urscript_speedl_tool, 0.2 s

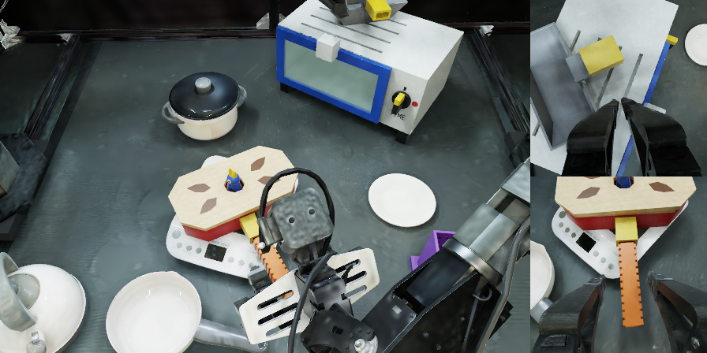R 2 483 257, -36 59 72, 91 3 42, 42. L 112 372 633, 56 82 -11, -18 -1 -98, 1. Camera 559, -2 77 63, 100 2 0

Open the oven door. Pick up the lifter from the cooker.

speedl(in_tool([-0.026, 0.008, -0.011, -0.01, 0.09, -0.07]), a=5) # right
rq_move(87) # right
speedl(in_tool([0.000, 0.000, 0.000, 0.00, 0.00, 0.00]), a=5) # left
rq_move(248) # left
